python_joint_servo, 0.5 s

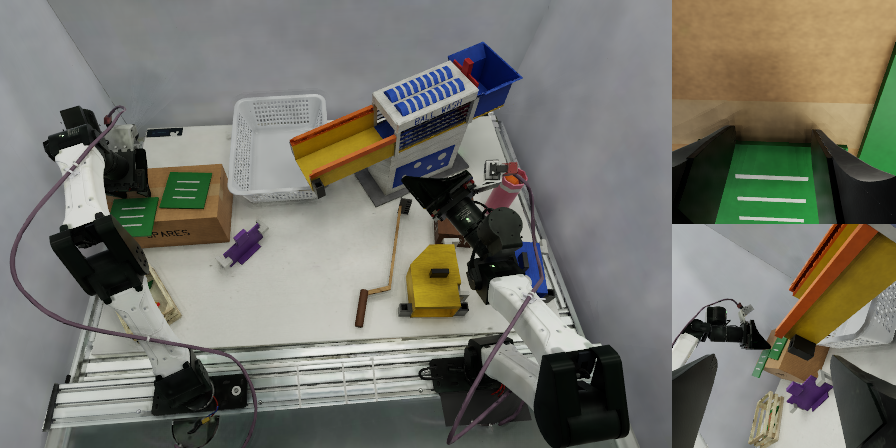R joints 5 59 26 44 -26 65, 324 -175 282, 85 50 17, 38 -36 -85, 83. L joints 21 125 124 -66 8 20, 453 468 145, 41 0 -91, -1 -100 -1, 55. Camera -141 10 932, 51 -3 -86, -7 -100 -1
right.servo_j([0.080, 1.027, 0.447, 0.769, -0.451, 1.136])
right.gripper.move(0.083)
left.servo_j([0.366, 2.185, 2.159, -1.147, 0.148, 0.354])
left.gripper.move(0.055)

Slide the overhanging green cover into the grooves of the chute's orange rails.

right.gripper.move(0.084)
left.servo_j([0.423, 2.073, 2.152, -1.164, 0.248, 0.285])
left.gripper.move(0.054)
